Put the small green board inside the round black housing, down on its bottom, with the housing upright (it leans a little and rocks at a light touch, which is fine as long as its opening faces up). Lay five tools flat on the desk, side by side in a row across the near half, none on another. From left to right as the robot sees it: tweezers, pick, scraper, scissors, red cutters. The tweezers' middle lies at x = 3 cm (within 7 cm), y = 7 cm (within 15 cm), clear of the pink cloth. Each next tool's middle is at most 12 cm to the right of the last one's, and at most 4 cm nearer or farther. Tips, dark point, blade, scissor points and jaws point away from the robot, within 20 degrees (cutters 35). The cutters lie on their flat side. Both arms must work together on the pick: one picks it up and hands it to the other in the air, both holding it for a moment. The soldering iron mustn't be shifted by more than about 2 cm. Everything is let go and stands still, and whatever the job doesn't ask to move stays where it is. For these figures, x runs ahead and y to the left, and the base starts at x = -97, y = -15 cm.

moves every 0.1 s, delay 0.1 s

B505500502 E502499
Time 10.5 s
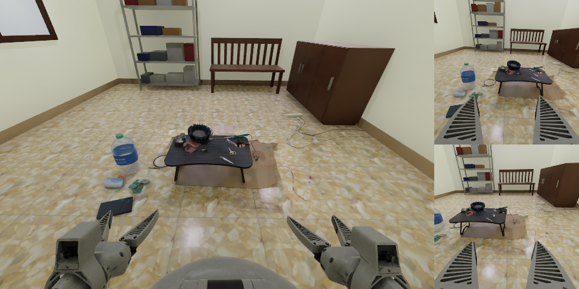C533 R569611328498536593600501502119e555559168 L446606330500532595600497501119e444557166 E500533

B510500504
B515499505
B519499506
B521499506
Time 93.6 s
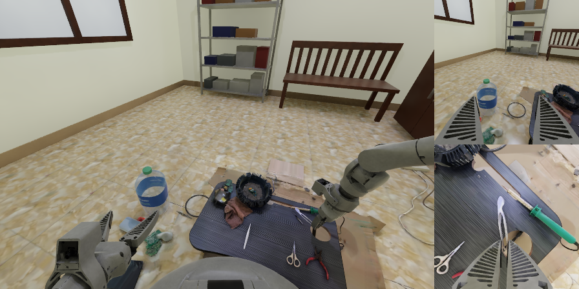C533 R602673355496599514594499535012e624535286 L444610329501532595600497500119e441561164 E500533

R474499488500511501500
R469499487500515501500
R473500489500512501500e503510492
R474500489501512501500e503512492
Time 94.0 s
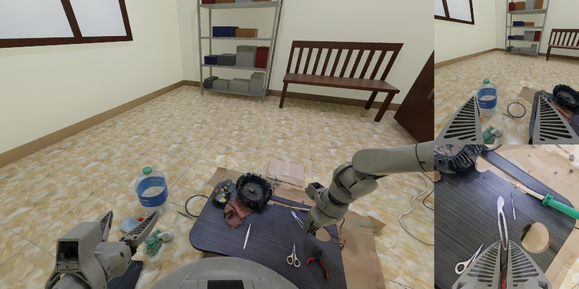C533 R592673350499599515598499518012e625536284 L444610329501532595600497500119e441561164 E500533

R470503482500515501500
R474501487500512501500
R474500490501512501500
R469500487500515501500
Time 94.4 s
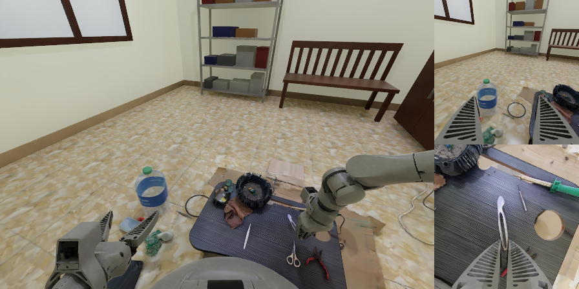C533 R583673344501599515600498501012e626539282 L444610329501532595600497500119e441561164 E500533

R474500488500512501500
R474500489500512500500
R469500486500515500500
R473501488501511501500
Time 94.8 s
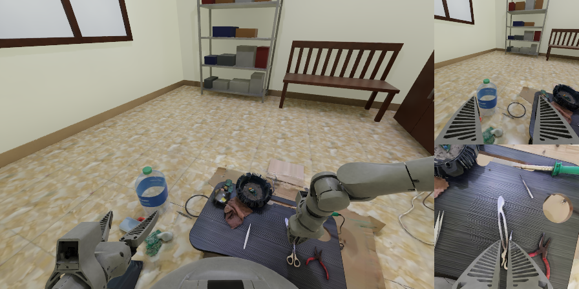C533 R573673339504599514598498482012e625541283 L444610329501532595600497500119e441561164 E500533

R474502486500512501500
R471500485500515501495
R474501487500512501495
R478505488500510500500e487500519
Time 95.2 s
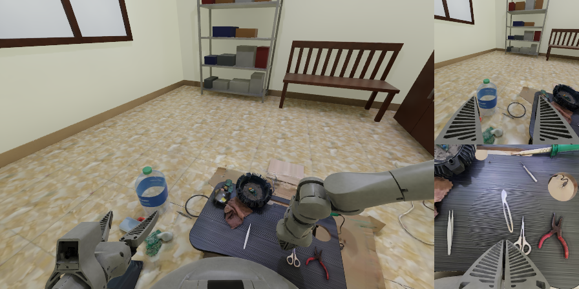C533 R562673334506599514594499465001e623544286 L444610329501532595600497500119e441561164 E500533

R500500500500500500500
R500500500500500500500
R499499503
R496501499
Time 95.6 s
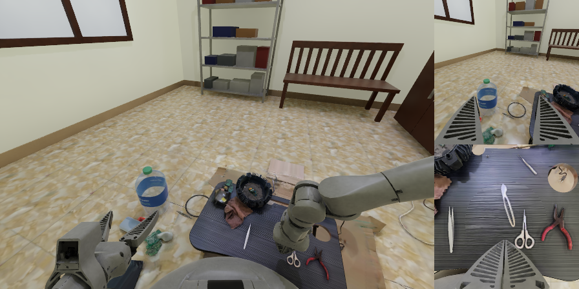C533 R561674332507599513592499461000e621543289 L444610329501532595600497500119e441561164 E500533

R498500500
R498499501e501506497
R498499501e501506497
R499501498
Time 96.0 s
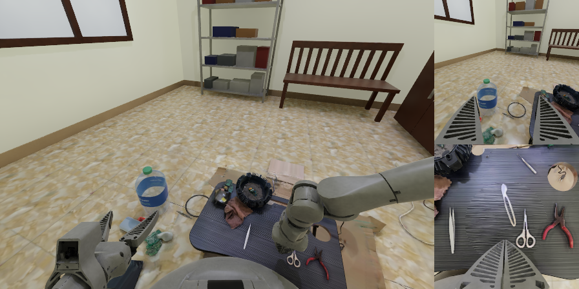C533 R560674332507599513591499459000e621544289 L444610329501532595600497500119e441561164 E500533

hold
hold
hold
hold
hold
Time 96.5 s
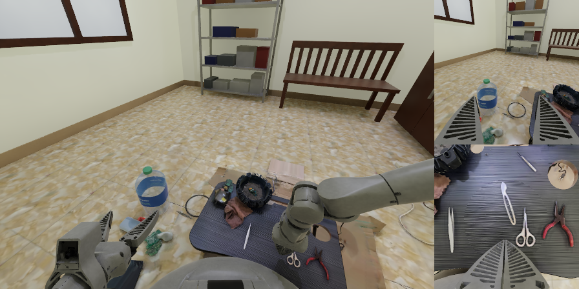C533 R560674331507599513591499459000e621545288 L444610329501532595600497500119e441561164 E500533

hold
hold
R507498513499494500524
R514497524499489501524
R517495529500490501516
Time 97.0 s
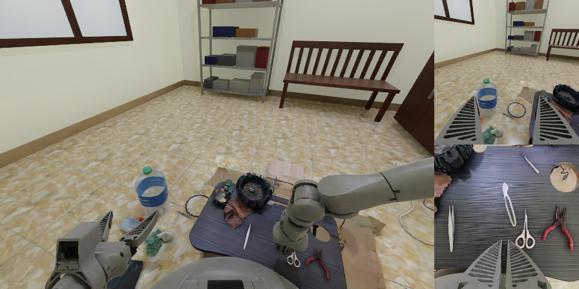C533 R561674333506599512594499465014e621544289 L444610329501532595600497500119e441561164 E500533

R513497518500494500500e498485507
R511499513499495500500e496485509
R509496516499495500500
R510497515500495500500
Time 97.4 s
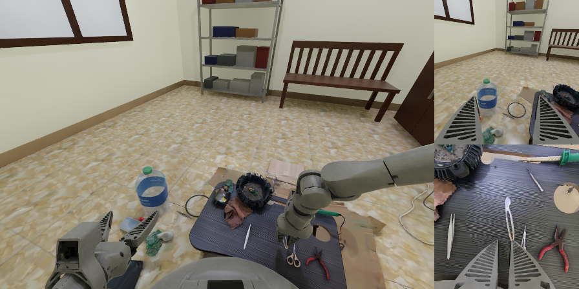C533 R566673341504599512597499474022e621540290 L444610329501532595600497500119e441561164 E500533

R508499510499496500500
R507499508499497500500
R506499508500497500500
R505499507
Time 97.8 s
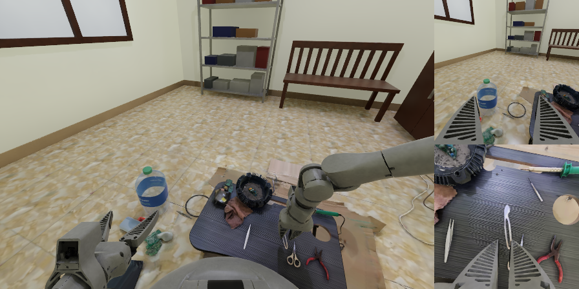C533 R568672345503599511598499480022e620538292 L444610329501532595600497500119e441561164 E500533

R505499506500498500500e496492506
R505499506e496491507
R504498508500498500500
R503499505
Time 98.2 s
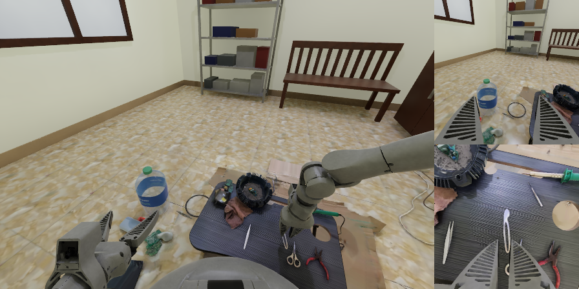C533 R569672347502599511599500483022e619536293 L444610329501532595600497500119e441561164 E500533

R503500501
R503500500
R503501500
R502501500
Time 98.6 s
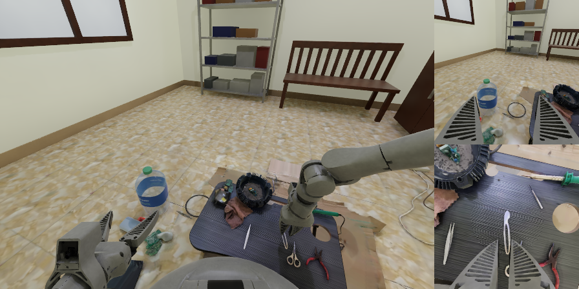C533 R570672348502599511599500484022e619536294 L444610329501532595600497500119e441561164 E500533

hold
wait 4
R502508504
R503515508
R502516506
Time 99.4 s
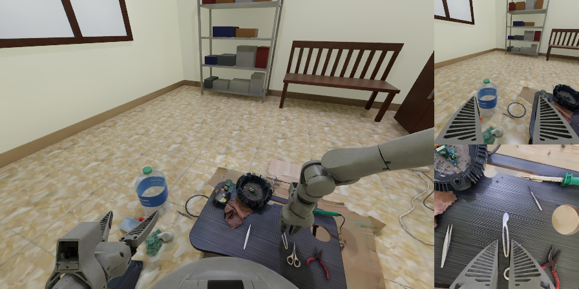C533 R571674349502599511599500483022e618536294 L444610329501532595600497500119e441561164 E500533

R501512507500499499500
R500509508
R500508508
R499505506
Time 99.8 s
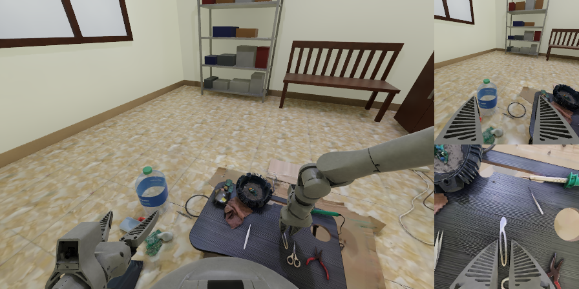C533 R572678352503599511599499483022e615539297 L444610329501532595600497500119e441561164 E500533

R499505503
R497505502
R497504501
R497503502
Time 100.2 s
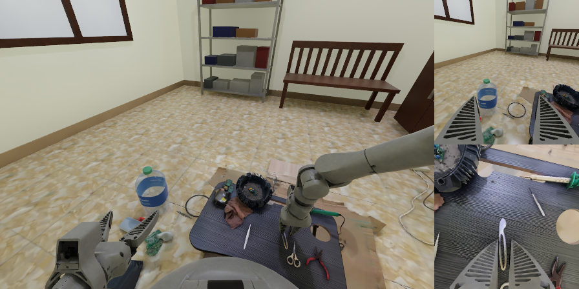C533 R573681352503599511599498484022e614540298 L444610329501532595600497500119e441561164 E500533

R498502503
R498501503
R498500503
R498500503
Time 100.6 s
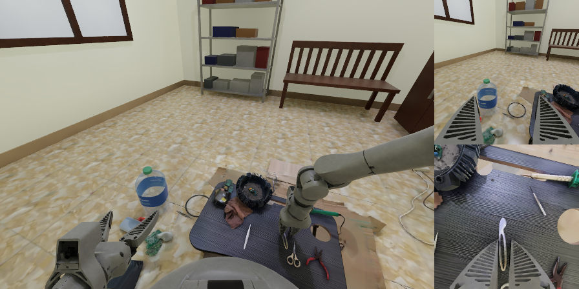C533 R573681352503599510599498484022e614540298 L444610329501532595600497500119e441561164 E500533

R498501503
R498501503
R498501502
R498501502
R499502501
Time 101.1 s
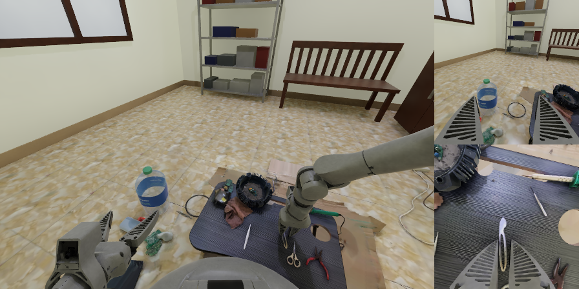C533 R572682352503599511599499484022e614541298 L444610329501532595600497500119e441561164 E500533

R499502501
R499502501
R499502501
R499502501
R500502500
R500502500
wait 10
R500502500500500500488
R500502500500500500488
R501502500500500500493
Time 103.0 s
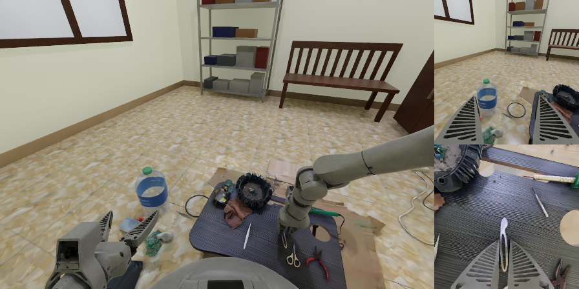C533 R572682353503599511599499484015e614541298 L444610329501532595600497500119e441561164 E500533

R501502499
R501502499
hold
R501501499
R501499499
R501498499
R501498499
R500499499
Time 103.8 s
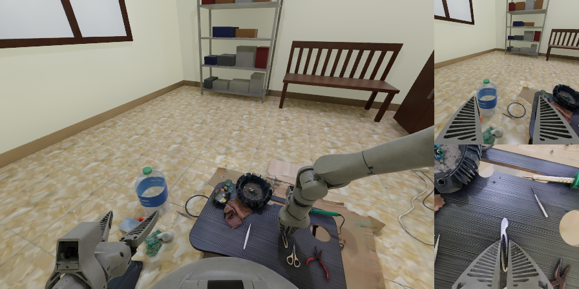C533 R572682353502599511599499484013e614541298 L444610329501532595600497500119e441561164 E500533

R500499498
R500500498
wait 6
R494500493500503500500
R488500487499507500500
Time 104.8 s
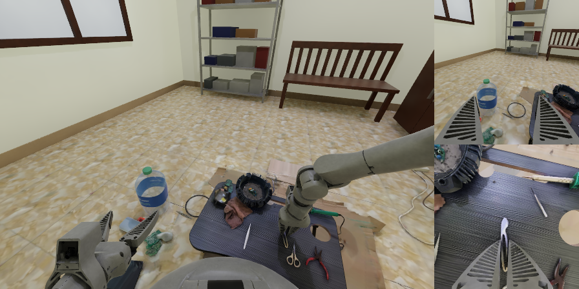C533 R572681353503599511599499484013e614541298 L444610329501532595600497500119e441561164 E500533

R483500485500510500500
R481500487500510501500
R482500486500509501500
R485500488500508500500
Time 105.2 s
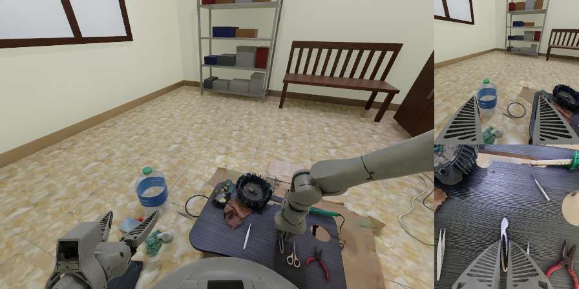C533 R566681347505599510596498472012e615542297 L444610329501532595600497500119e441561164 E500533

R488500490500507501500
R490500492500506501500
R492500493500505500500
R492500495500504500500
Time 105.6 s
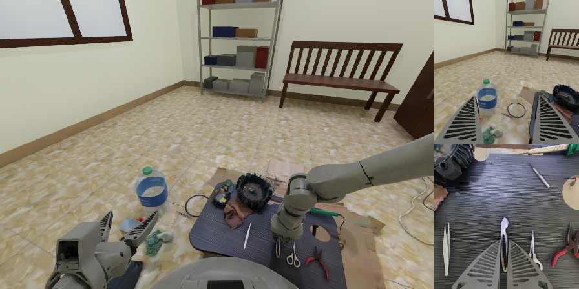C533 R562681343505599510593499464012e615543297 L444610329501532595600497500119e441561164 E500533

R492501496500503501500
R493501496500503501500
R493500495500503500500
R495500497
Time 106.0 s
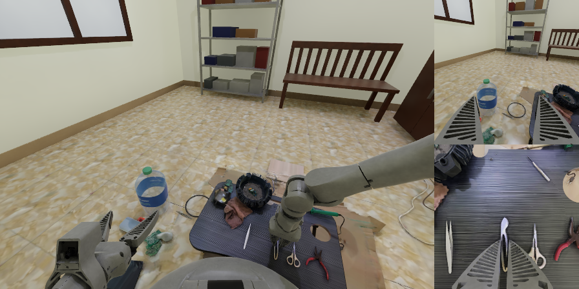C533 R560681341506599510592499461012e614544297 L444610329501532595600497500119e441561164 E500533

R496501499
R498501500
R498501500
R498502501
R498502501
